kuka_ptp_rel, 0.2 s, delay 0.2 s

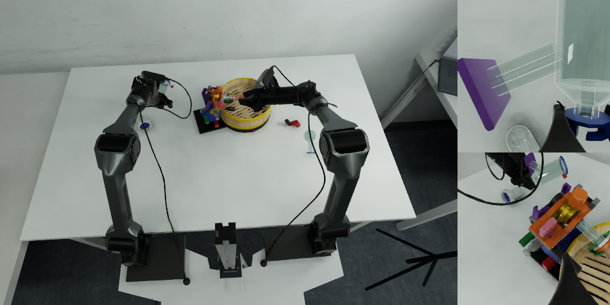R joints 3 114 -82 77 56 -94, 457 -85 181, 33 84 -44, 87 -45 -21, 36. L joints -6 127 -106 10 49 3, 540 260 76, 41 9 -91, -22 -95 -20, 34. Camera -144 -4 924, 46 -1 -89, -6 -100 -1

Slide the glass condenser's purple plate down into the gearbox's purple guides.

R: PTP_REL {A1 0.89, A2 -3.73, A3 4.14, A4 1.18, A5 1.66, A6 -2.26}
R: GRIP(37.0)
L: PTP_REL {A1 0.08, A2 -2.64, A3 3.48, A4 1.75, A5 -4.21, A6 2.75}
L: GRIP(19.7)
